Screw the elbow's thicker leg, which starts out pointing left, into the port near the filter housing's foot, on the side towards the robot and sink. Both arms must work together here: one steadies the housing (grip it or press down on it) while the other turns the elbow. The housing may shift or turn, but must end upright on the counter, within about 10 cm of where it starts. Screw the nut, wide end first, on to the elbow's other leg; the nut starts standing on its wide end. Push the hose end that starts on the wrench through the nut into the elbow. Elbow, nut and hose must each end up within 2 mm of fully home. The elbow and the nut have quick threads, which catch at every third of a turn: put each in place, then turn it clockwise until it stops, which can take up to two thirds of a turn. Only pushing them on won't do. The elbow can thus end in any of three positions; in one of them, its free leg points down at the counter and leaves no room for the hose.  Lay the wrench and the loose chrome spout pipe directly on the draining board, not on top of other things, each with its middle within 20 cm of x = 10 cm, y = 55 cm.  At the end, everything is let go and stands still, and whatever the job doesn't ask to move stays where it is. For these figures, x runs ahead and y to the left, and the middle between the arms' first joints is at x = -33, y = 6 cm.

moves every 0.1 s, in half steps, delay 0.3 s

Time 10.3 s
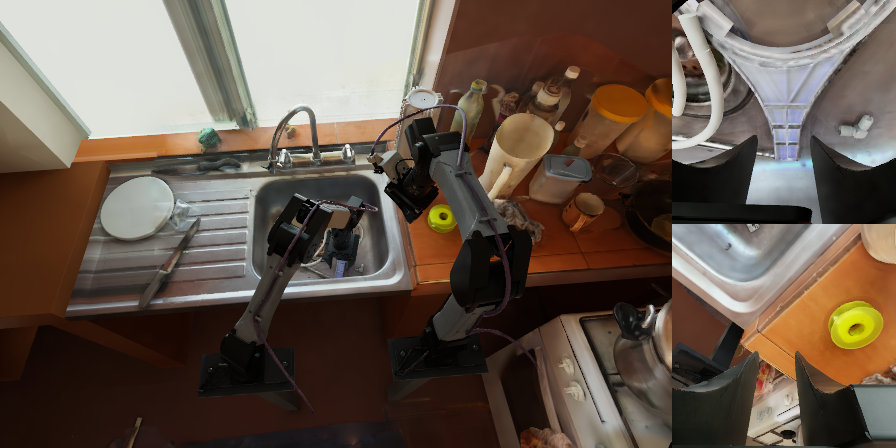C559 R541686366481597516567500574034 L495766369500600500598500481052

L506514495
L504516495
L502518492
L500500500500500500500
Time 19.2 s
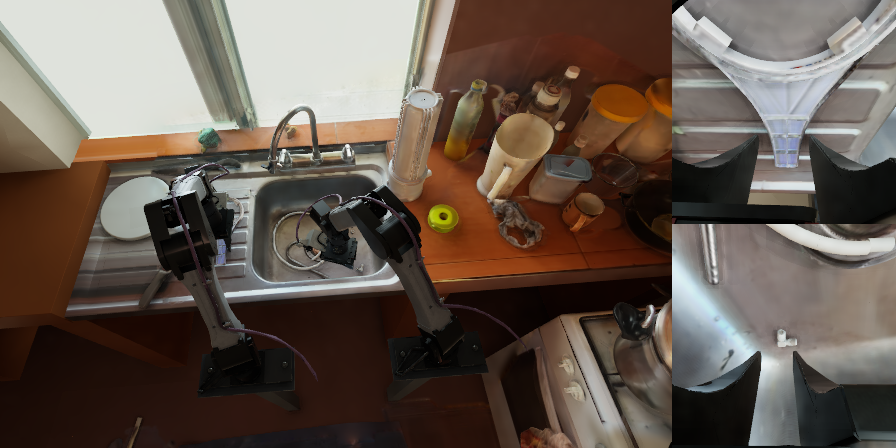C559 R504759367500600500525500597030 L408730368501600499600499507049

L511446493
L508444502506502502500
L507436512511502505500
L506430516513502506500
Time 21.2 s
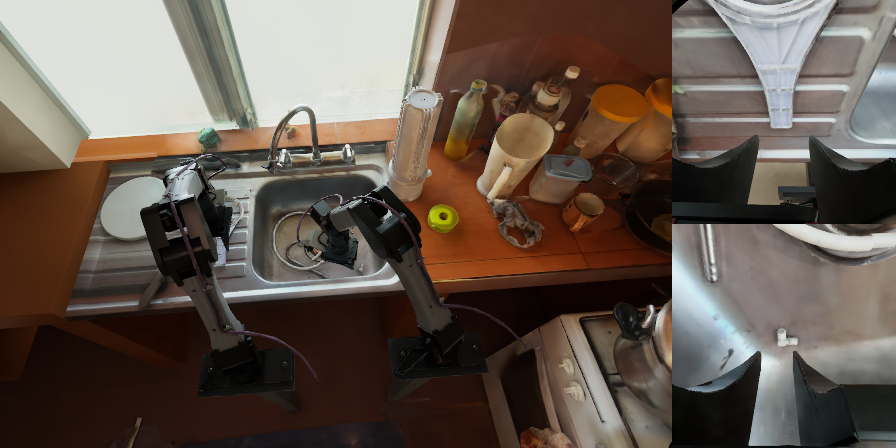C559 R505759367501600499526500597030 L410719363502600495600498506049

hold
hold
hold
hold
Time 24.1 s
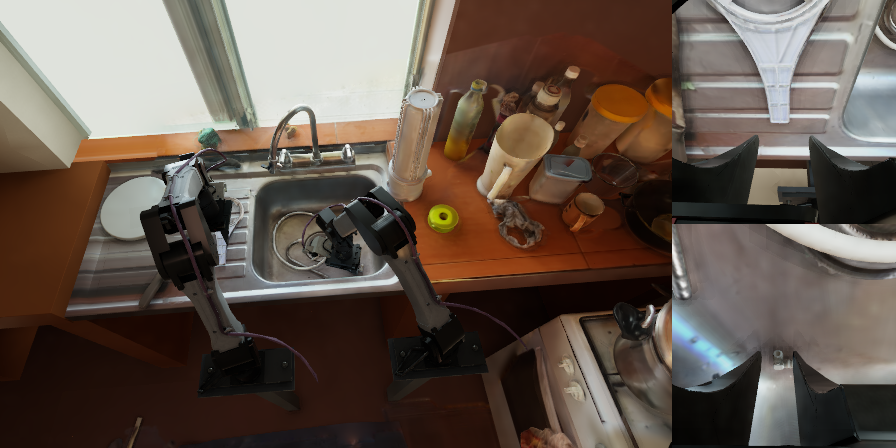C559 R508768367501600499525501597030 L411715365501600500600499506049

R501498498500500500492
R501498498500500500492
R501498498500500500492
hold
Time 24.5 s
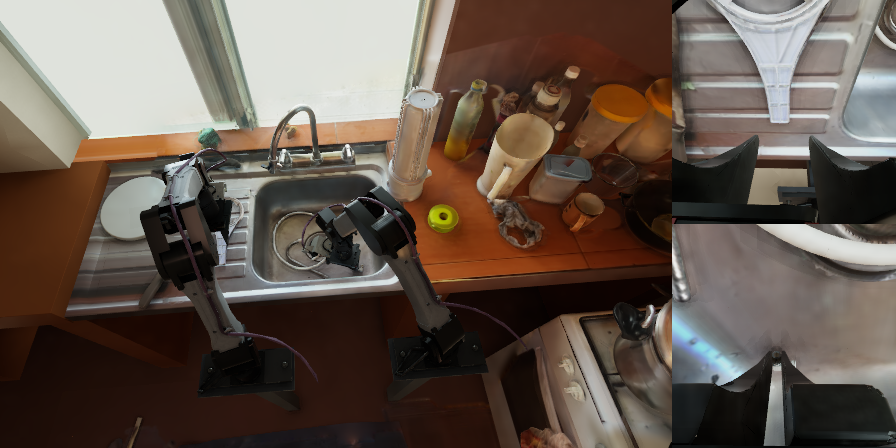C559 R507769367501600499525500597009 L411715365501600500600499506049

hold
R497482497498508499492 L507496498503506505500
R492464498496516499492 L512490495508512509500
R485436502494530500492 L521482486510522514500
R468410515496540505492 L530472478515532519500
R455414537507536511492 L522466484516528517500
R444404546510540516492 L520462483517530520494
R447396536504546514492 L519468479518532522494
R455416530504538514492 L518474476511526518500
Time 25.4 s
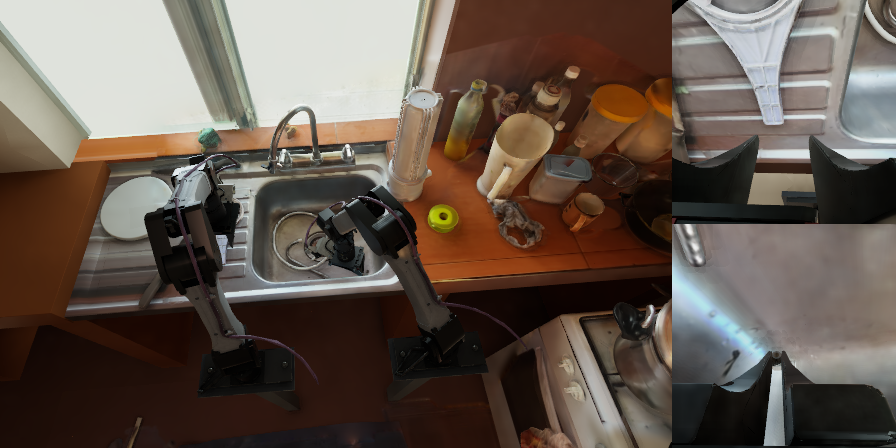C559 R511764362508599490536507593009 L415715365496600504600504496049

R452416535506540514492 L519470479514528521500
R453410532502544513492 L518470481518532524500
R452408534500552513492 L527468473517538526495
R449410539502556513492 L527462475519540527495
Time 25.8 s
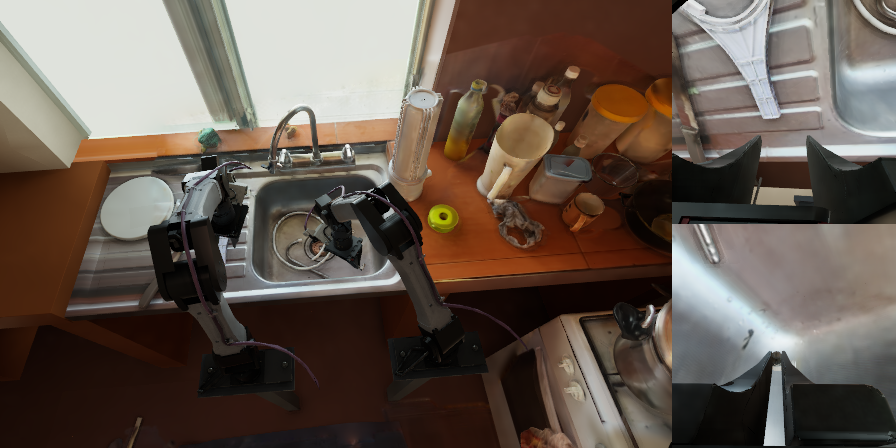C559 R508754363506599487552508585009 L419711363489598514598513483044

R450420539502558513492 L525464474521540527494
R454430536500556513492 L523468473520540529500
R457438533498556512492 L523470473518540529500
R459446531497556510492 L523470473518538531500
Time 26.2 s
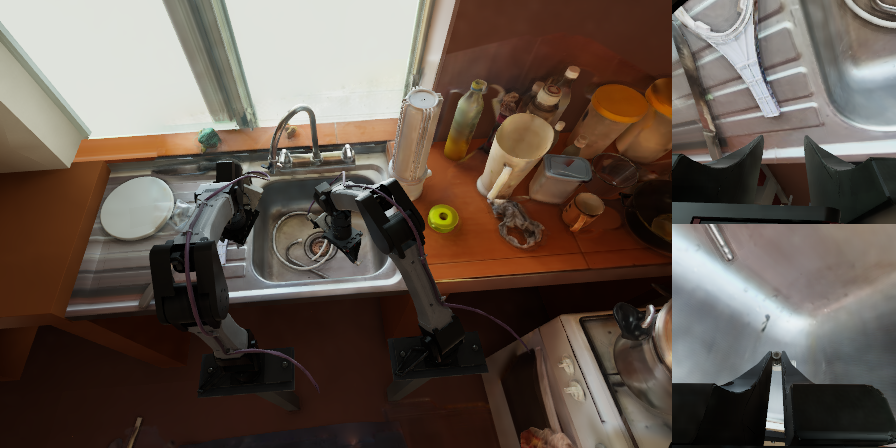C559 R505745365503598481570511570009 L424707362482595527591526467039

R460452528495558509492 L523470473518538531495
R463458526493558508492 L523472473520538531495
R466462523489558507492 L522474475520538529494
R466466523489558507492 L522476477520538531500
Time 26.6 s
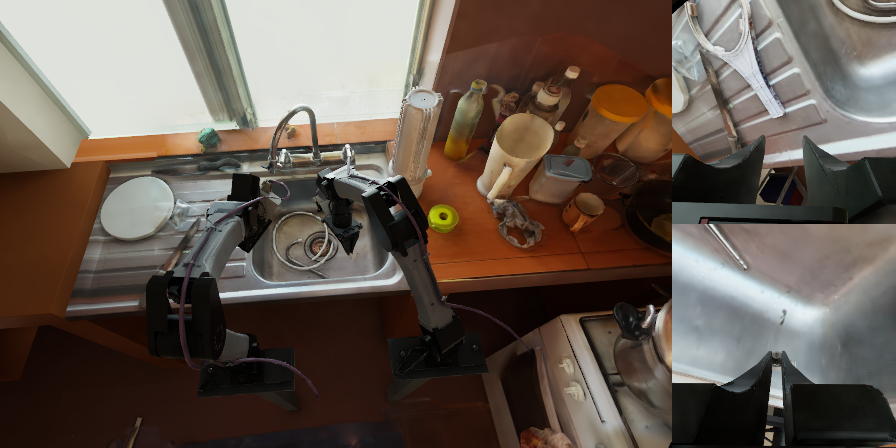C559 R502737368497598479586513549009 L430703359478588541578541453035

R466468523489556507492 L525482480518536531500
R466466523488556507492 L528486483518536531500
R466464523488556507492 L531492486520536531500
R465464525488558507492 L533496489520536531500
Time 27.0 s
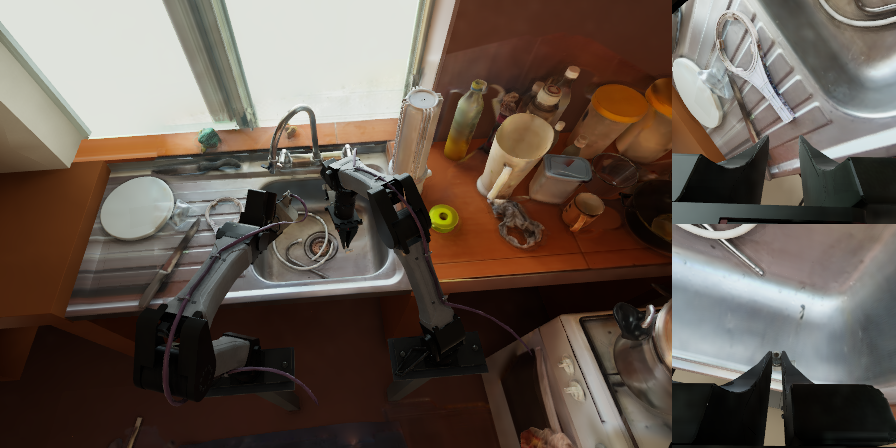C559 R500733370490597477596515524009 L437698357478580556561556444029

R466464523488558507492 L534502491520536531500
R466462523488558507492 L537506495519534533500
R468462524488556505492 L540510498517534532500
R467456526488556505492 L542514500517534532500
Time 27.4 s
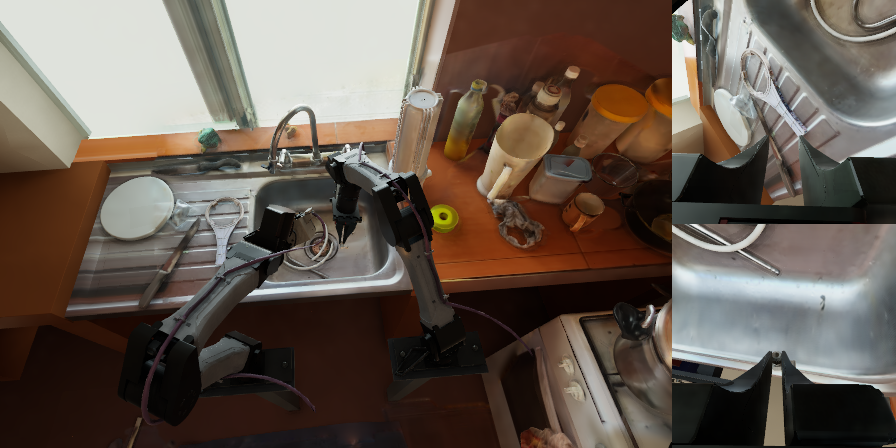C559 R498729372484595475599516497009 L445697357483569570541570441029

R467452527489556507492 L543520503517532534500
R468450528489558507492 L543530503516534536500
R468446530491558508492 L543534503514534538500
R468442530491558508492 L542534500513534540500
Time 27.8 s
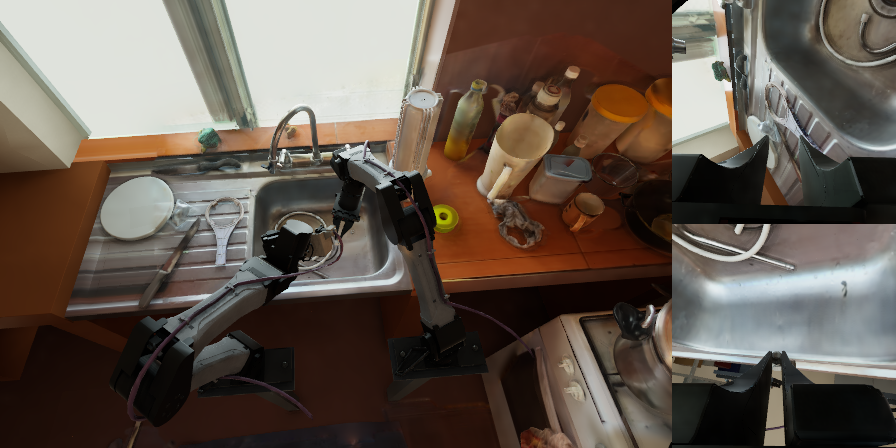C559 R496727373478594473594514470009 L456697360491557581520581445029

R468436528491558508492 L546534501513534540500
R472430525491558508492 L546534501515534540500
R475434522496548507492 L545536503515536540500
R478440518496540507492 L543536505513536540500
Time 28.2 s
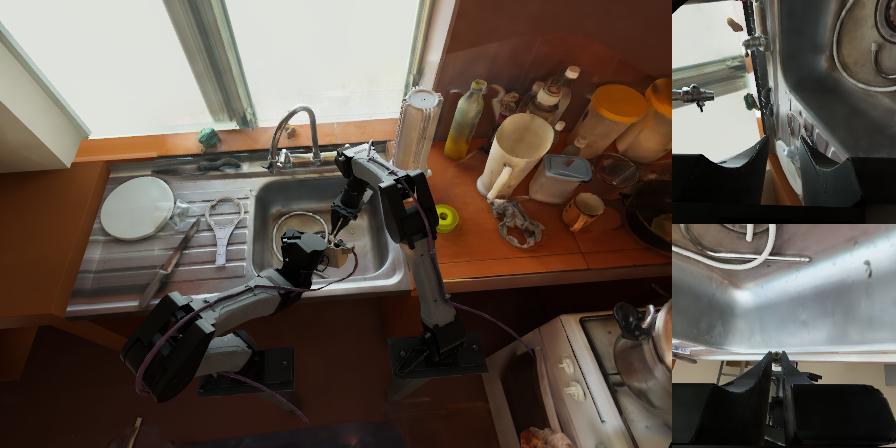C559 R493725376471592473583509445009 L467700363501546589500589454029

R483450514498526506492 L526532497506526535500
R486456510500518506492 L523532501503524530500
R489458509504510507492 L524526505506522523500
R491460508506508508492 L521530506504522520500
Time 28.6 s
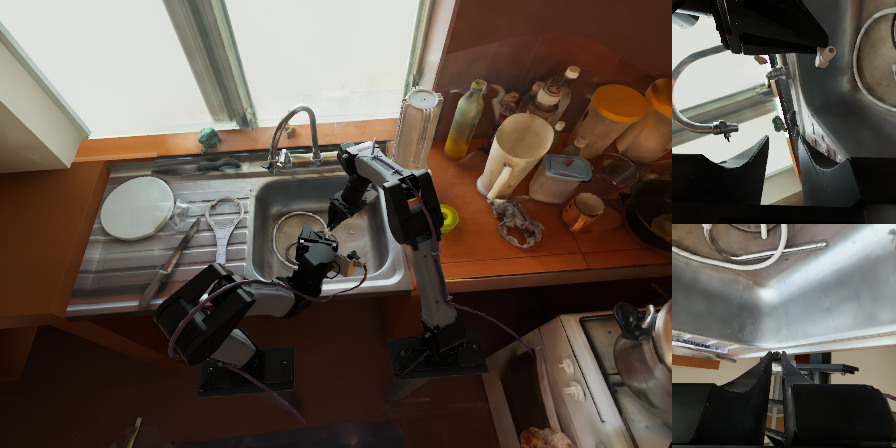C559 R491721378466591475569506428009 L476703367510536593481592466029

R491460508506506508492 L517528505502520520500
R491458508506504508492 L513522504502518515500
R491464508506504506492 L504514501500512513500
R494476506505502506492 L501510502502508509500
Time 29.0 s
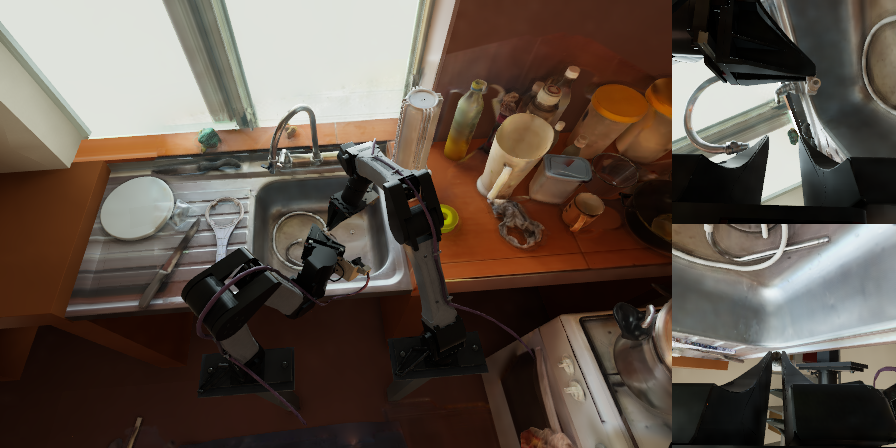C559 R490721378466591476566505425009 L481706369516533593469591473029

R497488503 L503506505504508507500
L504508507504508507500
L506506508504508507500
L508502509503508505500
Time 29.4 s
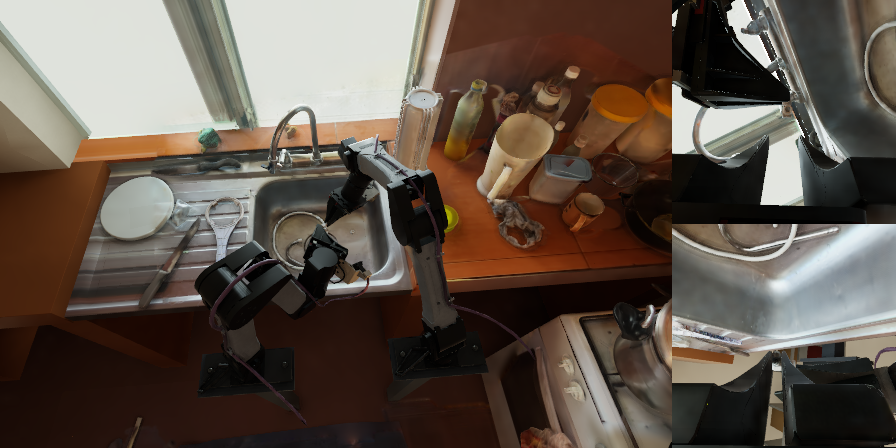C559 R489716379462590479564509424009 L483709370520533592462589476029

L506498508504506501500
L503494505
L499494504
L497494503
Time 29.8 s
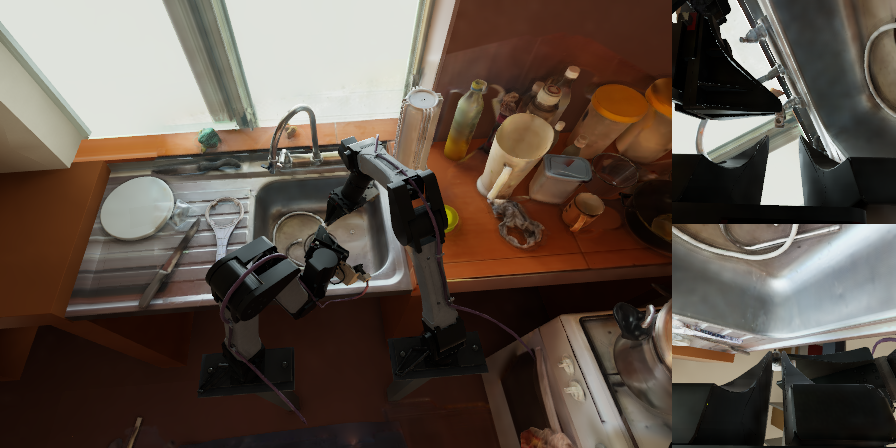C559 R489716379462590479564509424009 L485711371522534592458588478029

L497492503
L498492501
L498494501
L498496499
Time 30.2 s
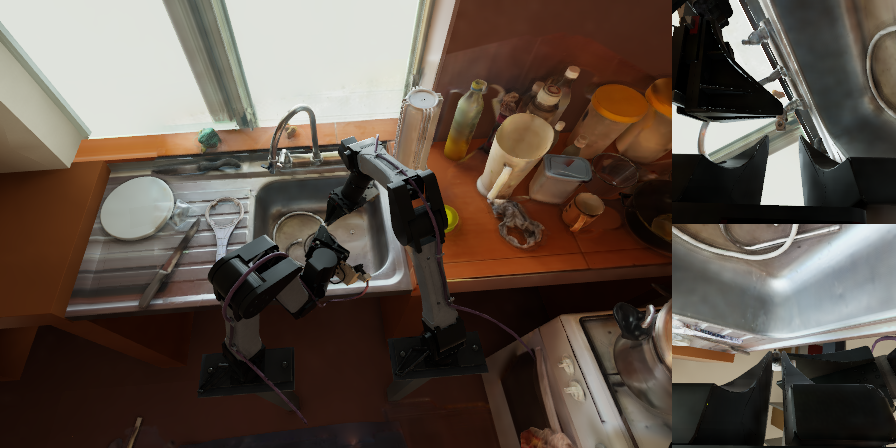C559 R489716379462590479564509424009 L485711371523533592458588479029

L498496499
hold
hold
hold
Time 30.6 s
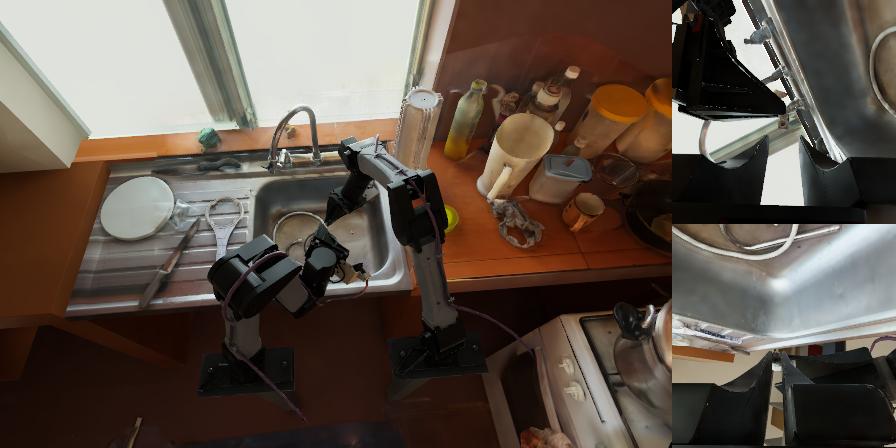C559 R489716379462590479564509424009 L485710372523532592458589480029

hold
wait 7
L499502498
hold
hold
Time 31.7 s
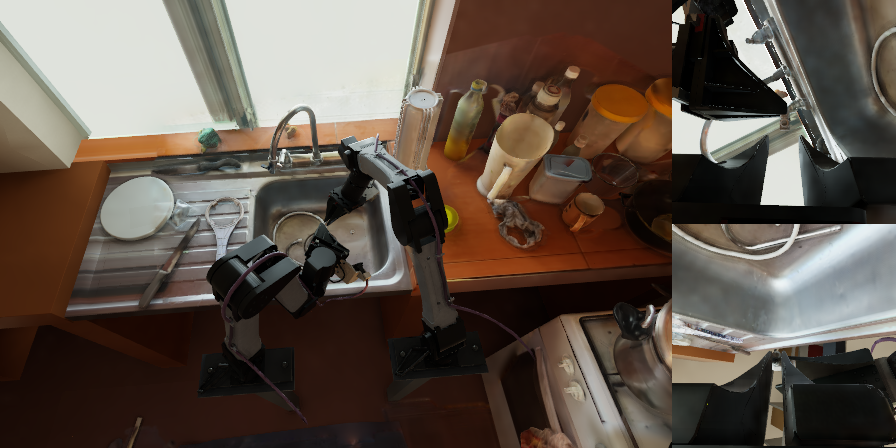C559 R489715379462590479564510424009 L485710372523532592459589480029

hold
L501504502
L503506503
L506510506
L511512512
L511512512
L515514513
L519510514
L519510514
L519508514
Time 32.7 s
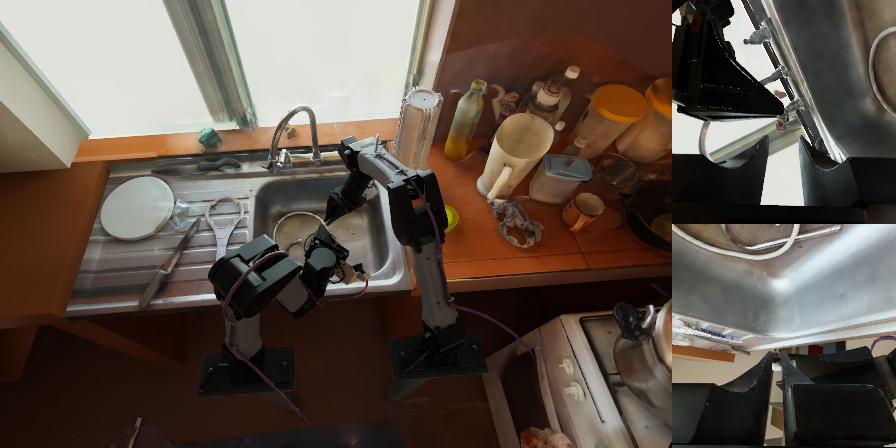C559 R489715379462590479564510424009 L485711372523532592458589480029

L517506512
L516506509
L514508508
L514508508
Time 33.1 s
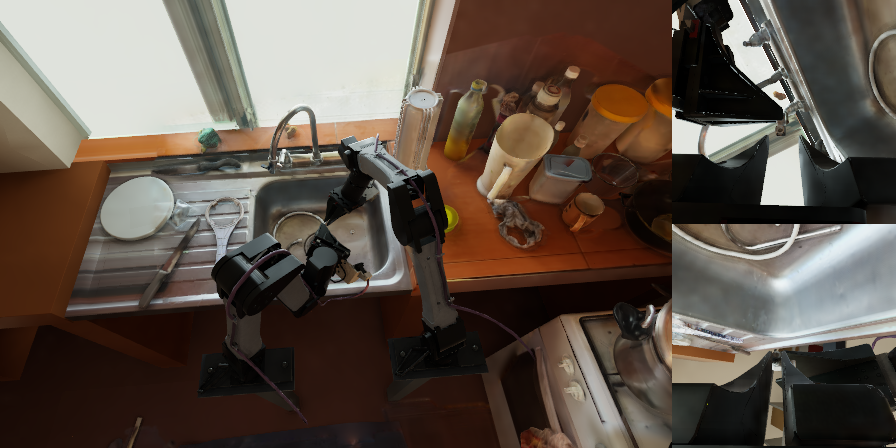C559 R489715379462590479564510424009 L486711373523532592458589479029

L514508508500502500471
L511504505500502500471
L506502502500502500488
L504504501500500500492
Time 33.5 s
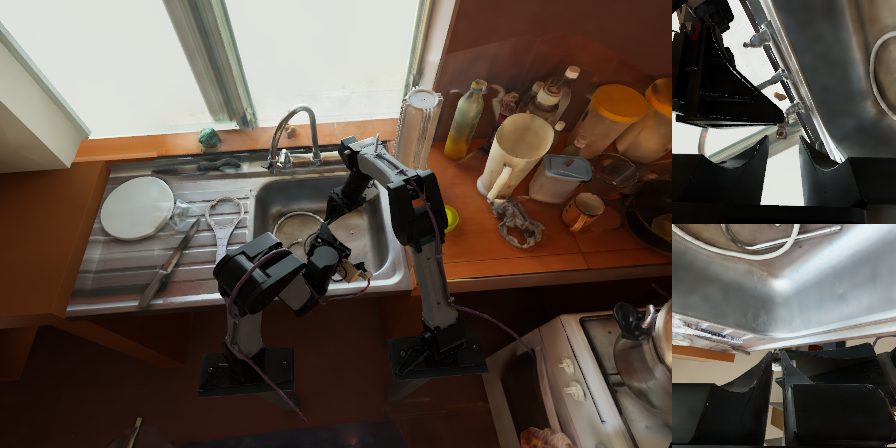C559 R489715379462590479564510424009 L486711373523532592458589480020

L502504501499500502492
L502504501498500501492
R497500497
R497500497
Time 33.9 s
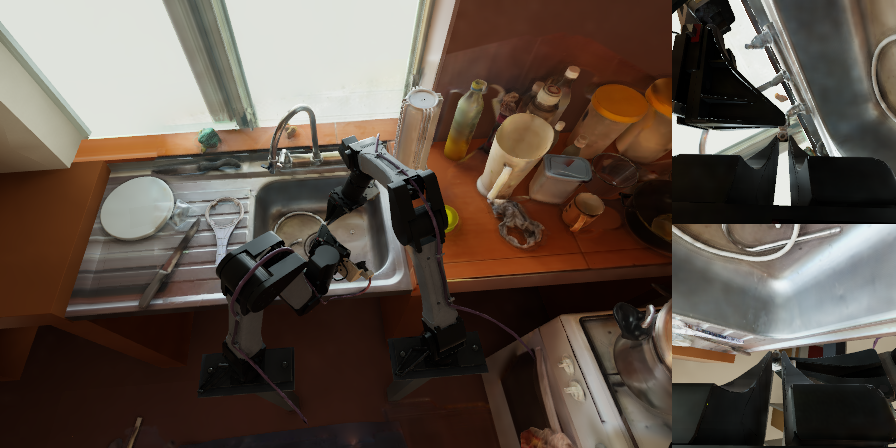C559 R490716379462590480564510424009 L487711374524532592459589480009

R497500497
hold
R498500499498500499534
R498500499498500499534
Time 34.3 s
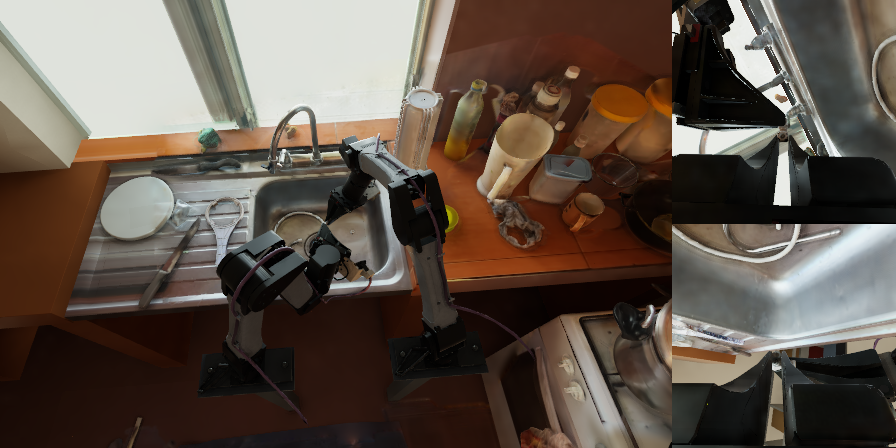C559 R490716380462590480564510424009 L487712374524532592458589480009

R498500499499500502524
R499504498 L501494498
R501506496 L501494498
R502506494 L501494498
R503506497 L501494498
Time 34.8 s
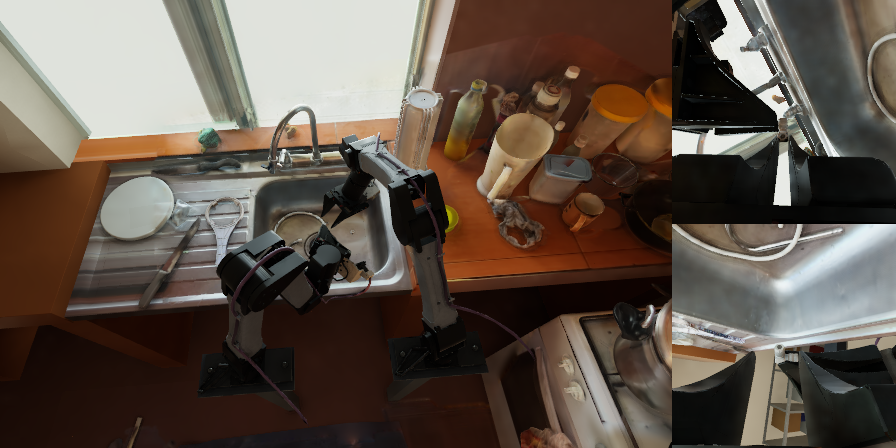C559 R490715380461590480564511424041 L487713374523534591457588478009

R503506497 L501496498
R503506497
R501506496
R503506497
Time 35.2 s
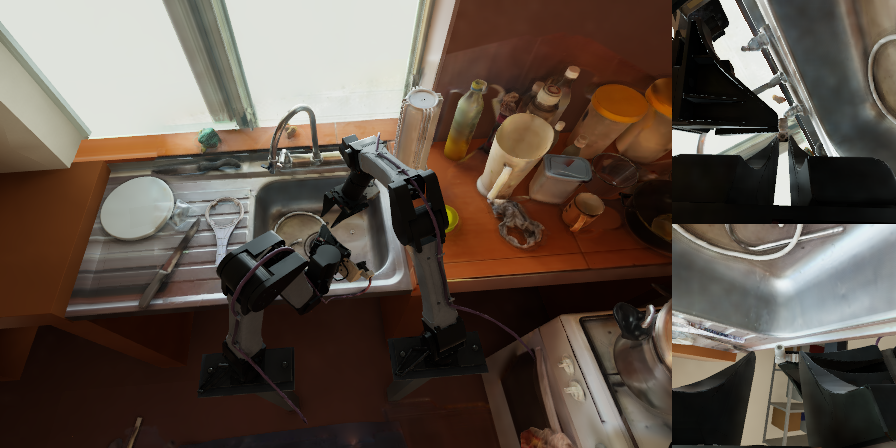C559 R489715380461590480564511424041 L487712374523533591458588479009

R503506497
R503506497
R501504496
hold
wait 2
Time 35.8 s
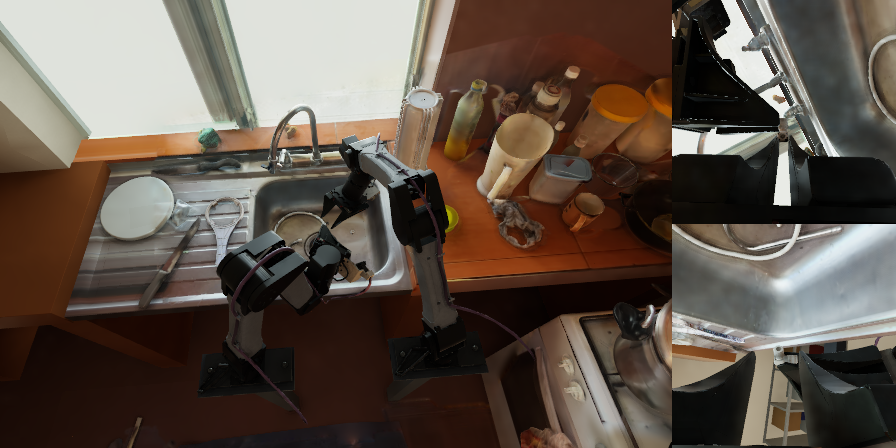C559 R490715379461590479564510424041 L487712374523533591458588479009

hold
hold
hold
hold
R498502499501500498490
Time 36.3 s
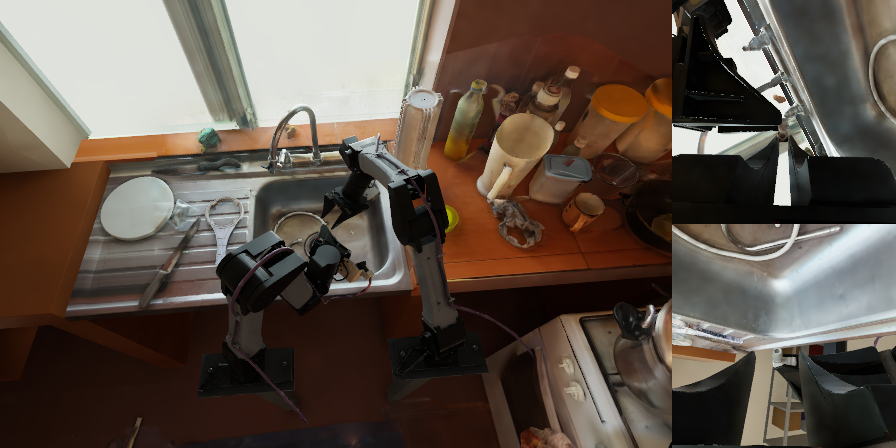C559 R490716379461590479564510424041 L487712374523533591458588479009

R494504498501498498490
R494506498501498498483
R492508498501498498488
R494508498501500498493
R496508499
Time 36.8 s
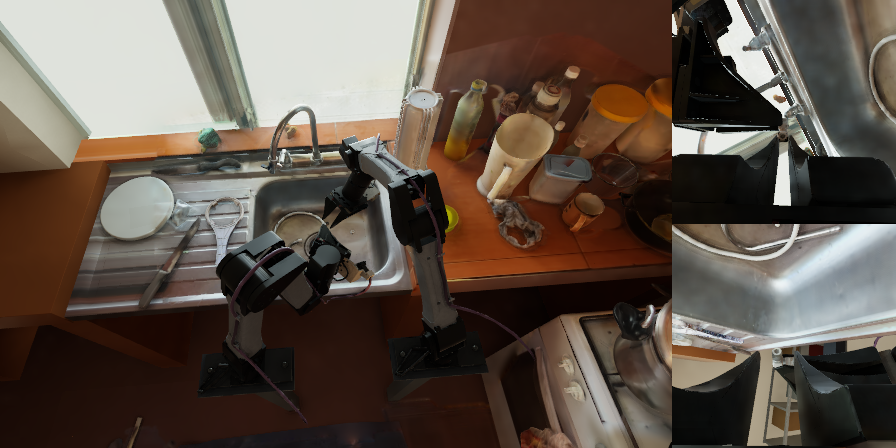C559 R490716379462590479564509424030 L487712374523533592458588479009

R499506498
R498504499
R498504499501500498480
R498504499501500498480
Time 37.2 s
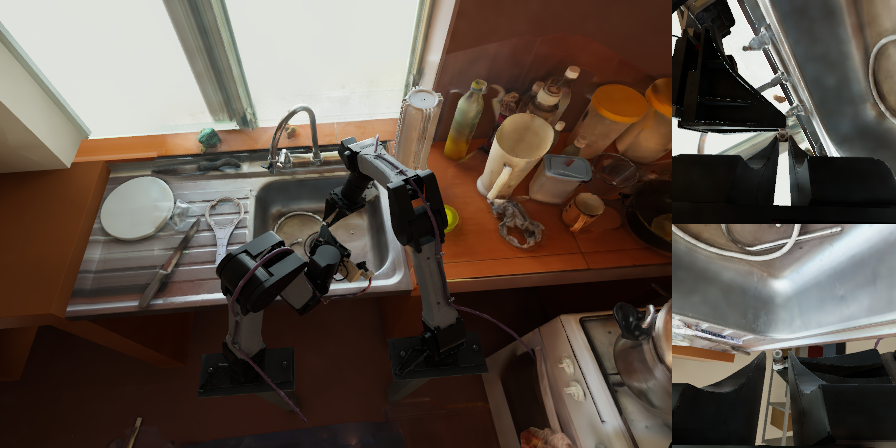C559 R489716379461590479564510424021 L487712374523533592458588479009

R499504502501500498492
R501504502501500498492
R499502502500500500492
R499502502
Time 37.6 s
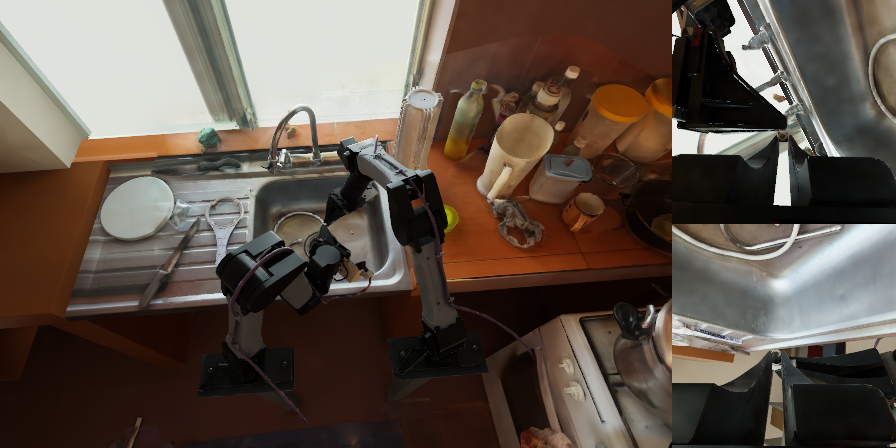C559 R489716379462590479564509424009 L487712374523533592458588479009

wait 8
L499498502502500501514
L499498502502500501512
L499498502502500501509
R502494501
R502494501
R502494501
R502494501
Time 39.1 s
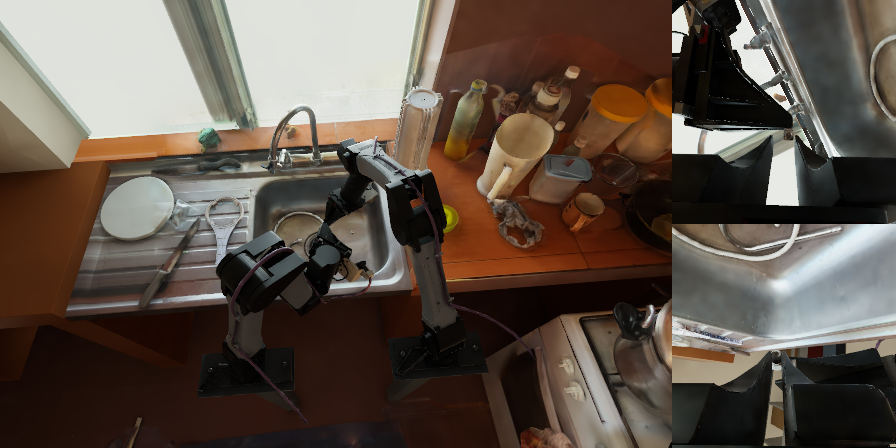C559 R489717379461590478564509424009 L487712374523532592459589479020

R502494501
R500494500 L497504503
R500494500 L496504507
R500494500 L496506507
R500496500 L497506510
R500496500 L497506510
R500496500 L498506508
R500496500 L498506508
R500494500 L496506507
R500496500 L498506508
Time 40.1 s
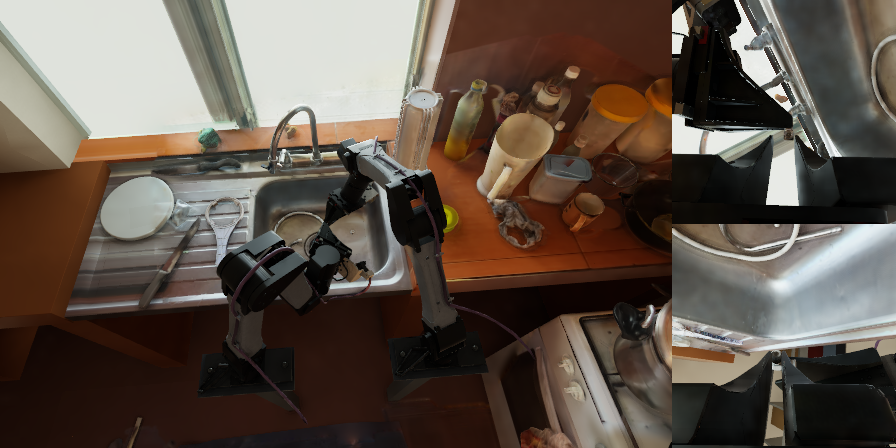C559 R489717379461590478564509424009 L487712374524532592458588480020

R500496500 L498504506
R500496500 L501504502
R500494500
R498494499
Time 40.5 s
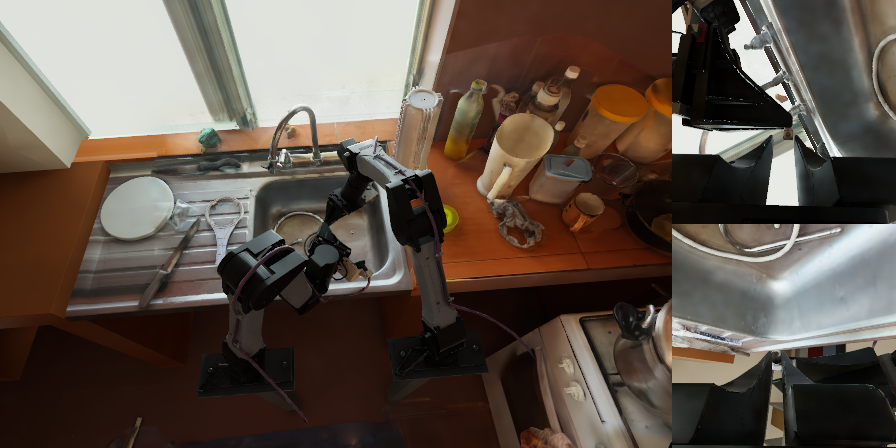C559 R489717379462590479564509424009 L487712375524532592458588480020

R498494499
R498496501
R498496499
R498494499
R498496499
R498496499
